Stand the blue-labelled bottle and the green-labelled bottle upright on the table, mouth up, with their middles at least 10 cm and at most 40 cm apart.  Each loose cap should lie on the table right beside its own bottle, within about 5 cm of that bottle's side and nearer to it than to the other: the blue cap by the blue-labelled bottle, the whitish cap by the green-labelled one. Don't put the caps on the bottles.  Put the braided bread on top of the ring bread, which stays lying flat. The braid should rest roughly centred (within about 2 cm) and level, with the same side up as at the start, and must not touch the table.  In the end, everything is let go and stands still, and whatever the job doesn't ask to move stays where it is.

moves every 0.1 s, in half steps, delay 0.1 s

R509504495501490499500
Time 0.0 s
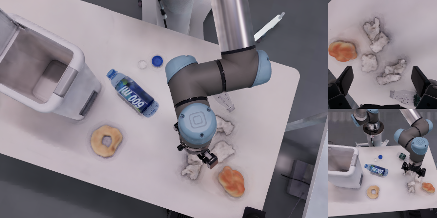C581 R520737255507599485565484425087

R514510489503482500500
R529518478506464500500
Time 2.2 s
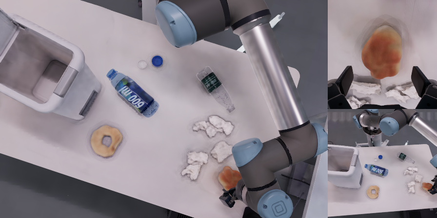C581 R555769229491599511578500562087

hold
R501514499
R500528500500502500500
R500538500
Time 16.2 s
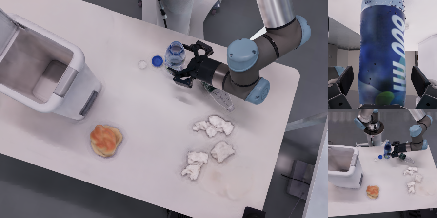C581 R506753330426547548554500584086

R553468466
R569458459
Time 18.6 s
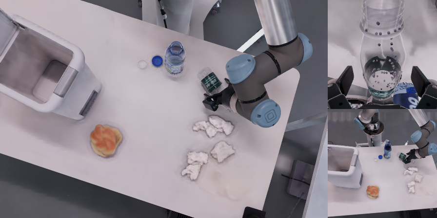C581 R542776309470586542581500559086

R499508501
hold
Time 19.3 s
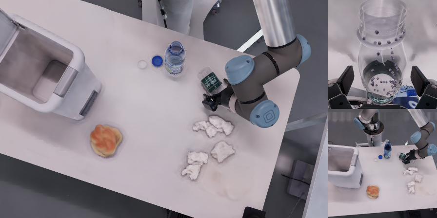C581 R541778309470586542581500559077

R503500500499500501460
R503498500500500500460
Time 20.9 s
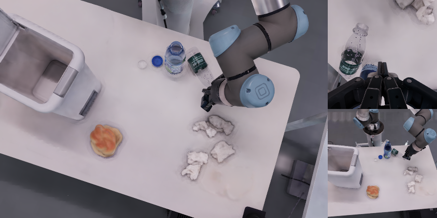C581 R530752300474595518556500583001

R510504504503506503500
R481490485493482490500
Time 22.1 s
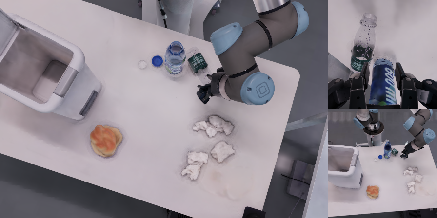C581 R530754310472592528571500571049

R502538584515540513531
R501544565513530510518
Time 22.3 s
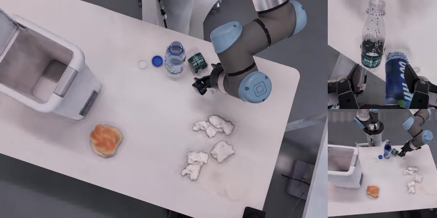C581 R530757318472589537580500560075

R502542534508516506505
R502538517504508504500
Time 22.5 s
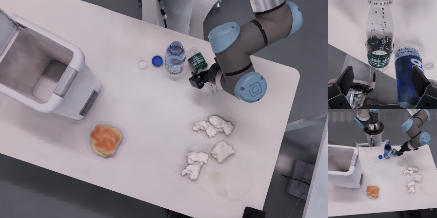C581 R530761324473586543585500553086

R500522503
R499512501
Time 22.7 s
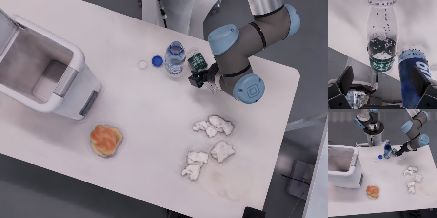C581 R530763325474586544586500551087

hold
hold
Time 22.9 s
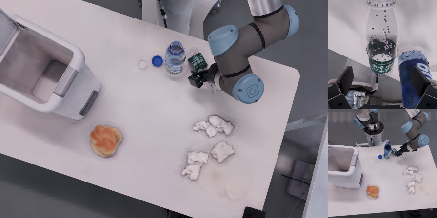C581 R530764325473586544586501551087

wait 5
R501520501
R501542501
R500562503
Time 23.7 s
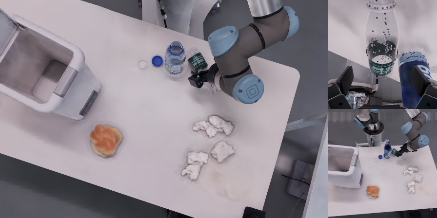C581 R530766325473586544586501551087

R499564501
R499550501
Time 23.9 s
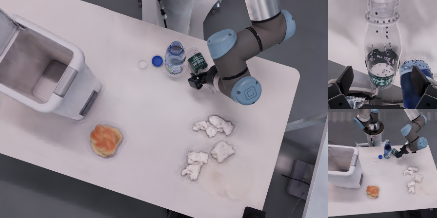C581 R531772325473586544586501551087

R499534501
R499516501
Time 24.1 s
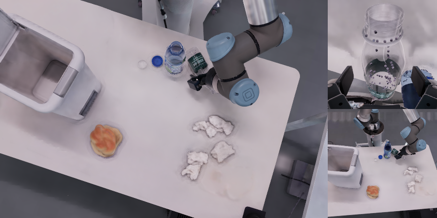C581 R531776325473586544586501551087

R499508501
hold
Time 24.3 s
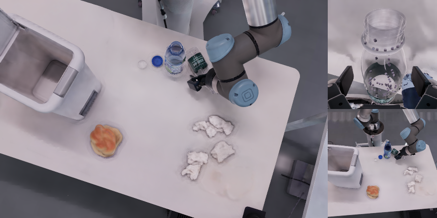C581 R531778325473586544586501551087

hold
hold
R500500500501500499460
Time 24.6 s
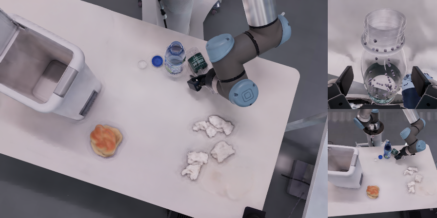C581 R531778325473586544586501551087

R500500500501500499460
R500500500500500500460
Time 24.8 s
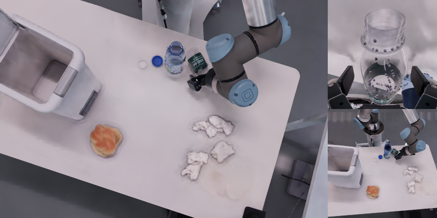C581 R530778325473586544586500551076

R499500499499500499460
R499500499499500499460
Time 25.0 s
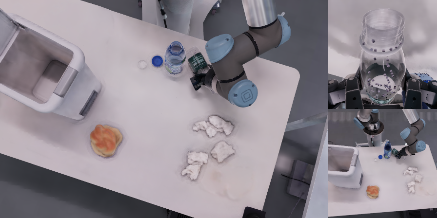C581 R530778325473585545586500551053

R500498500500500500460
R500498500500500500460
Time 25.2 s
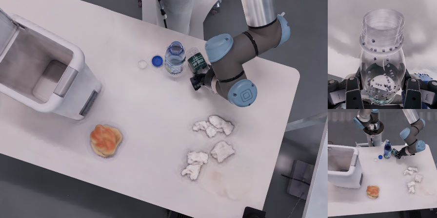C581 R530778325474586544586500551052

hold
hold
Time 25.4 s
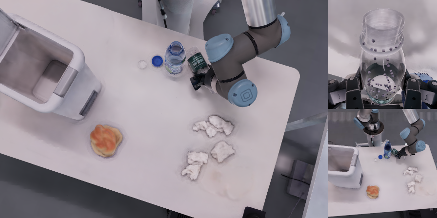C581 R530778325474586544586500551052

hold
hold
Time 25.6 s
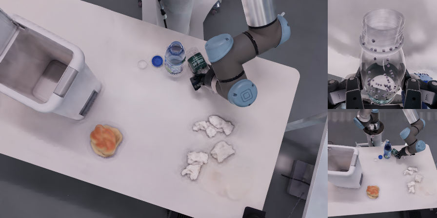C581 R530778325474586544586500551052

R506480503
R510460507
R518418516
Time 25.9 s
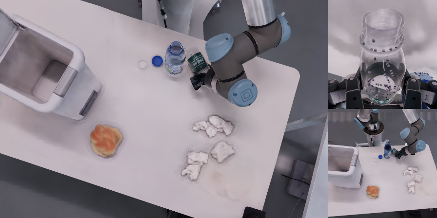C581 R531776325474586544586500551052

R524392519
R526364525496500498490
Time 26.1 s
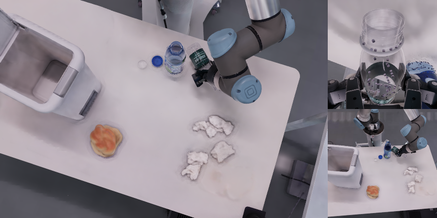C581 R532769327474585545586500551052

R525358529494498497490
R513352537489496494490
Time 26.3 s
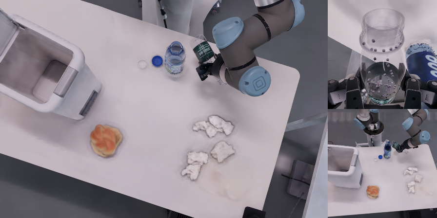C581 R534757329474586544586500551052

R506354541485494490490
R479372550472490482490
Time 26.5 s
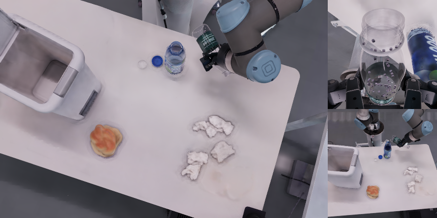C581 R535743333475588540585500553052

R458392557462486475490
R428438558453480468490
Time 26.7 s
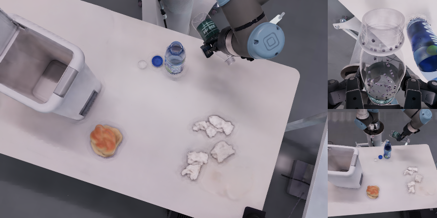C581 R533732337479593531583500555052

R414470555450478462490
R400500546449478458490
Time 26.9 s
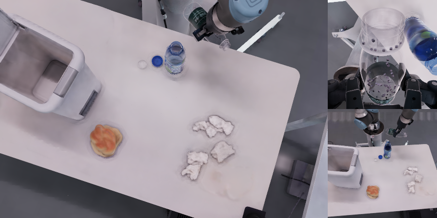C581 R527726343488598516580500561052

R397506537450478457490
R398510520451478455490
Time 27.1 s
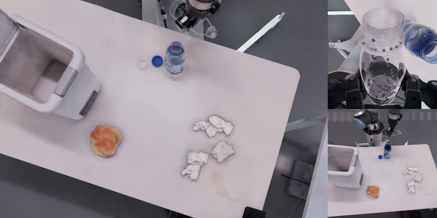C581 R517727347501600499575500566052

R395510509452478452490
R394510494454478450490
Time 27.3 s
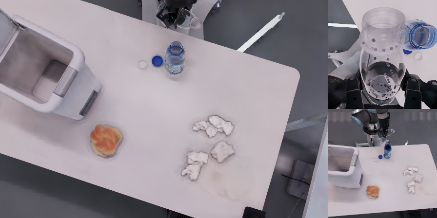C581 R508728349516597484570500571052

R393510484454478450490
R396514469459480448490
